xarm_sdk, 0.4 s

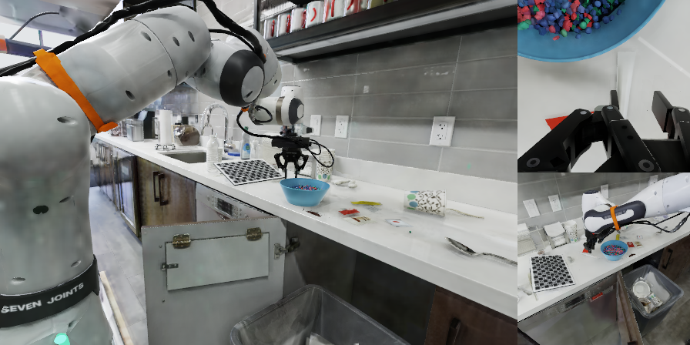R 772 256 61, 13 6 -99, -55 83 -2, 38. Camera 14 -430 290, 63 74 -21, 77 -64 3
arm.set_servo_cartesian([772.5, 255.9, 60.9, -178.9, 8.1, -146.3])
arm.set_gripper_position(370)

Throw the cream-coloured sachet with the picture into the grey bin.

arm.set_servo_cartesian([776.4, 256.0, 57.2, -180.3, 7.5, -144.9])
arm.set_gripper_position(367)
